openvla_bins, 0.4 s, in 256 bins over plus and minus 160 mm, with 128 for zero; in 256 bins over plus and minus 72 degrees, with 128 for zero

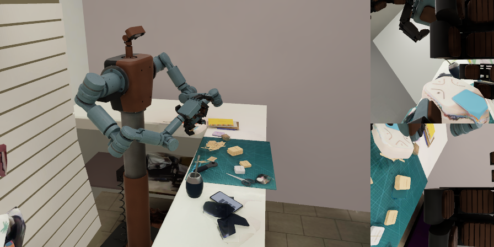R 85 -60 1842, 52 55 65, -80 59 14, 114, tips -77 -53 121, -110 -180 110, -86 -194 105, -14 -81 61, 6 -92 53. L 76 18 1937, 54 22 -81, -82 35 -45, 48, tips -68 74 106, -87 150 116, -51 131 110, -12 82 61, 8 92 53. Camera 855, 0 -94 -34

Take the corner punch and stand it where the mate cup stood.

122 163 157 93 116 124 203 128 128 128 128 128 128 128 128 128 128 128 128 128 128 128 128 128 128 128 128 128 73 128 128 128 128 128 128 128 128 128 128 128 128 128 128 128
